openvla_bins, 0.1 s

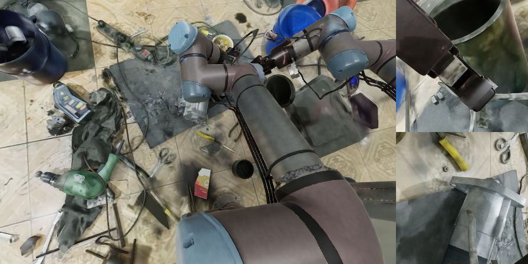R 182 -216 641, -76 32 57, -60 1 -80, 25. L 141 -242 661, 60 -2 80, -38 87 30, 10. Camera 781, 11 -20 -97

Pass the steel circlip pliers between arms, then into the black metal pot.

128 128 128 128 128 128 0 128 128 128 128 128 128 0
